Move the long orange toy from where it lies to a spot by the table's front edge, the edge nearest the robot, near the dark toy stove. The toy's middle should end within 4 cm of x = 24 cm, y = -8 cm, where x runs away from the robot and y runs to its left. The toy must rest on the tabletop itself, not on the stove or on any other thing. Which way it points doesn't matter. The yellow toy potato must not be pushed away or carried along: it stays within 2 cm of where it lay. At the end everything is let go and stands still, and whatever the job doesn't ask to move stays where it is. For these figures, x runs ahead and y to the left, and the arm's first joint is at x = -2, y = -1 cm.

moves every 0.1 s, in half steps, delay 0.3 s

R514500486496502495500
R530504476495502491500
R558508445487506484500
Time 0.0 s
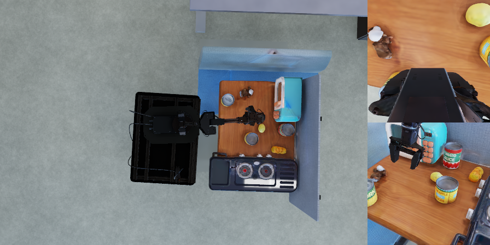C589 R590982259487599510489489599049

R586512415482510478500
R600520398479514471500
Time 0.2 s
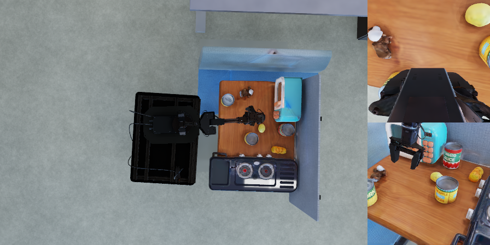C589 R591982259488599509488490599049

R601528393476516468500
R601534393475516469500
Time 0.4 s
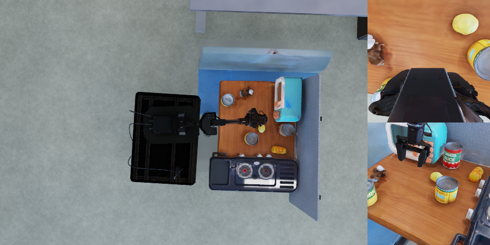C589 R597982254494600503490496599049

R598540395475516469500
R586548410477514472500
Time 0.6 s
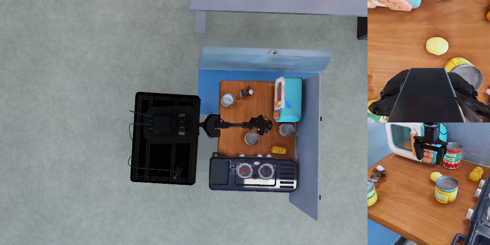C589 R607983244506600495494505600049

R572552421480514475500
R550548447486510483500
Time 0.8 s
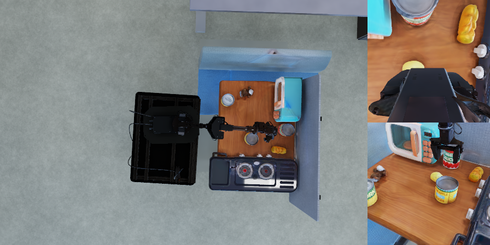C589 R617984234518597485500515599049

R529542469491506489500
R514526486496502495500
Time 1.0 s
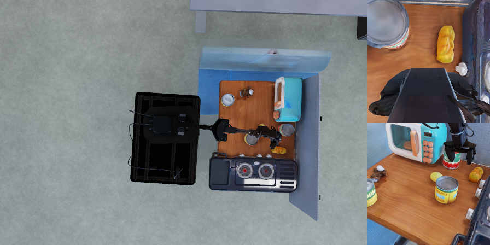C589 R626988225527593476508523597049

R507512497
R504506499
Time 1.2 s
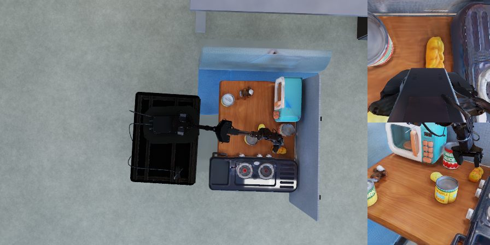C589 R630992220531590470512527595049

R503506500
R503506500
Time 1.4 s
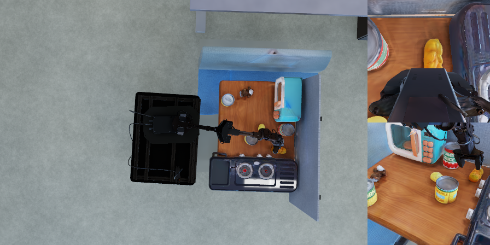C589 R630993219532590469513528595049

R503504500
R502504499
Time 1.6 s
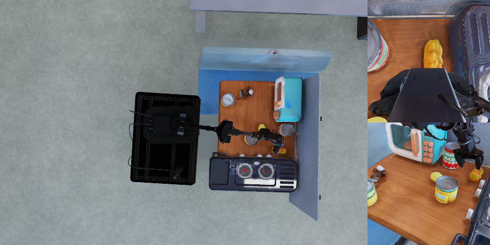C589 R631993219532590469513528595049

hold
hold
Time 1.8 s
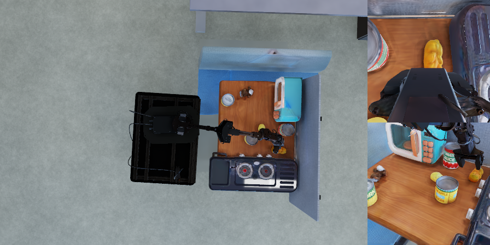C589 R631994219532590469513528595049

hold
hold
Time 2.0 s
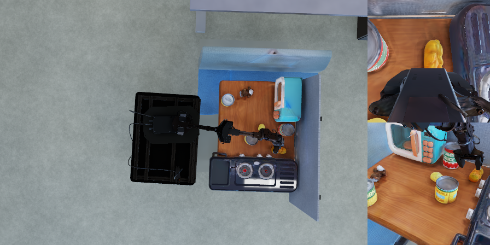C589 R631994219532590469513528595049

R504502499
R508504494
R508504494
R507508492
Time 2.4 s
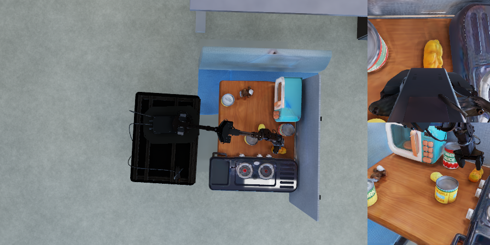C589 R631994219532589469514528595049

R507510492
R505508493
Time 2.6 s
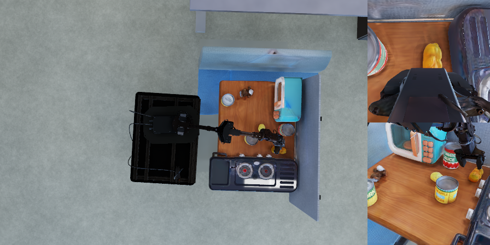C589 R633994218533589469514528595049

R503510495
R505510493
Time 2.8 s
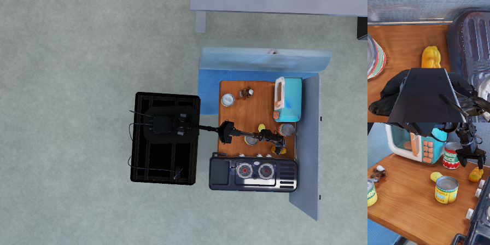C589 R634994217534588468514529595049

R503510495
R500514497
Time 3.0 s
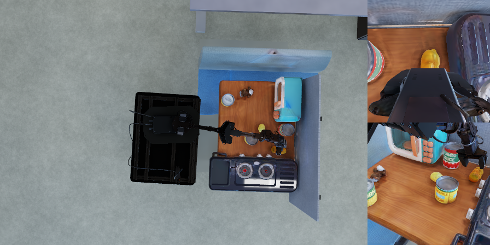C589 R635994217535588468514529595049

R500516497
R500512497
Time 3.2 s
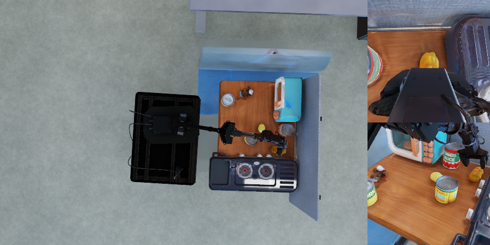C589 R636995216536588468514529595049

R497514497
R497516497
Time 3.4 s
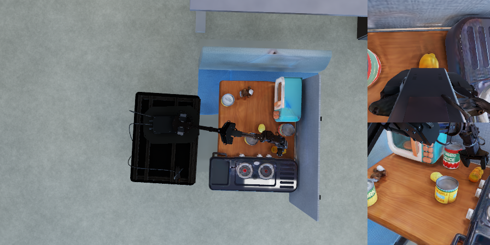C589 R637996215536588468514529595049

R499514498
R499514498
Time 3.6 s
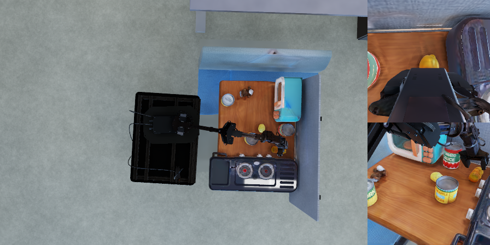C589 R638997215536588468514529595049

R499516498
R499514498
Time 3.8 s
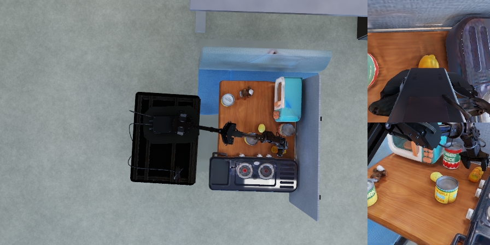C589 R638998215536588468514529595049

R500514497
R500516497
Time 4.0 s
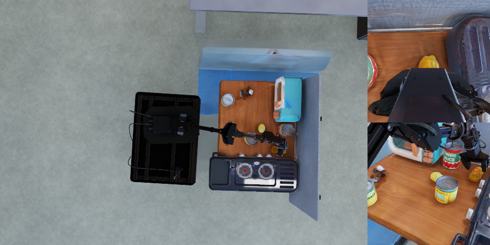C589 R638999214536588468514529595049

R499514498
R499514498
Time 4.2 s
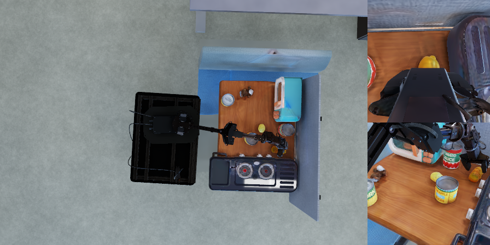C589 R638999214535588468514529595049

R502514499
R499514498
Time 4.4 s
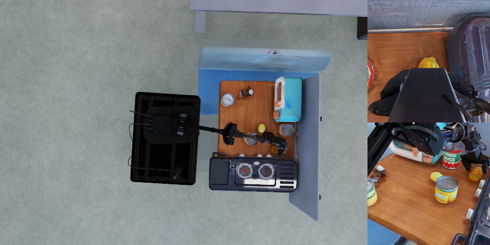C589 R639999213535588468514529595049

R497516500
R497516500
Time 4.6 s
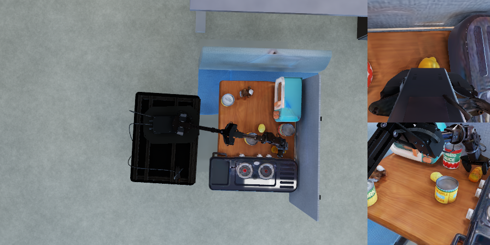C589 R639999213535588468514529595049

R497514500
R497514503
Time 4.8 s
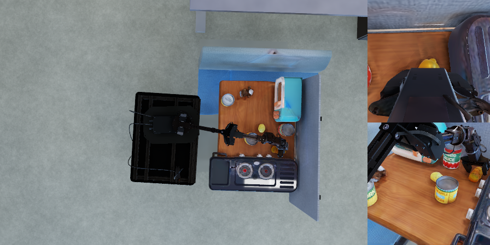C589 R640999213535588468514529595049

R497516503
R494514502
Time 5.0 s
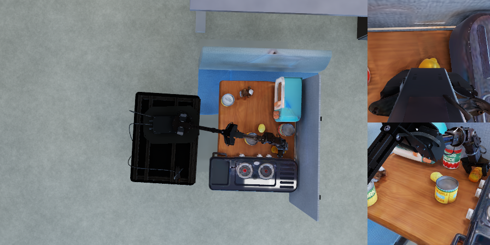C589 R640999213535588468514529595049

R493510503
R493510503503502503474
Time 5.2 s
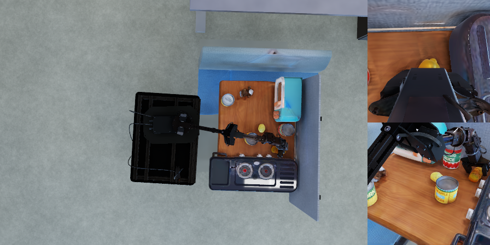C589 R640999213535588468514529595049

R494510502503502503474
R494508502501502504485
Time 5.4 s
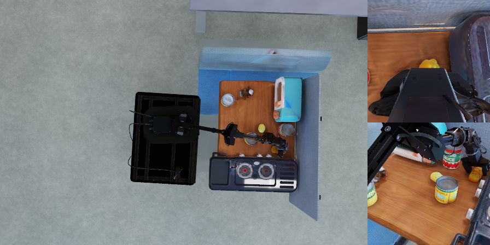C589 R640999213535588468514529595049

R494506502503502503490
R494508502503502503491
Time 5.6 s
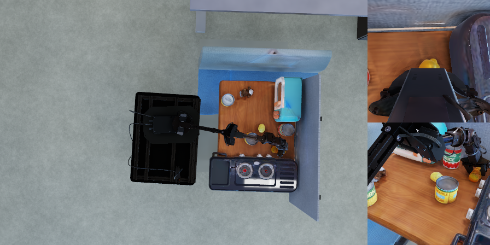C589 R640999213535588468514529595036

R497506503501500502491
hold
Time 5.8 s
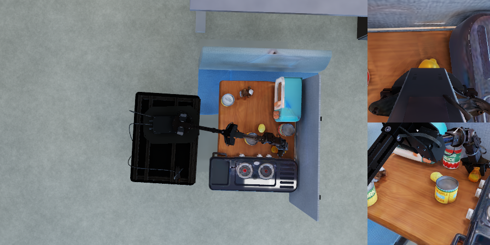C589 R640999213535588468514529595033

R498504501
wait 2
R494488505
R489476509
R474438521
R464406532
R447376540
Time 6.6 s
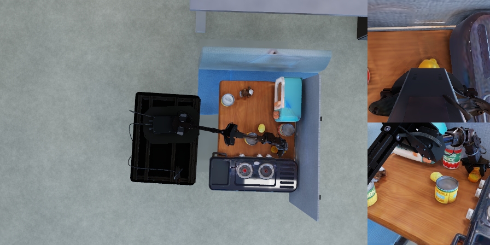C589 R639999213534588468514529595033

R439360542497498493490
R416378545498496494490
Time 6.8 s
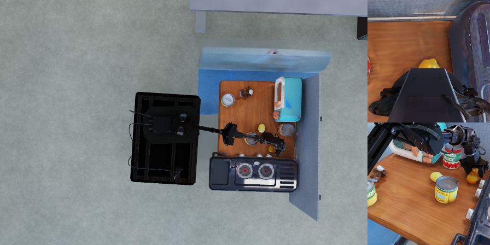C589 R635999214531590469515528595033

R396400543498496494490
R377436530496496495490
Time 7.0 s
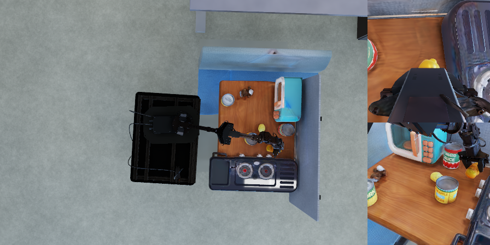C589 R629991216532590469516527595033

R370460517495496494490
R368472514495496494490
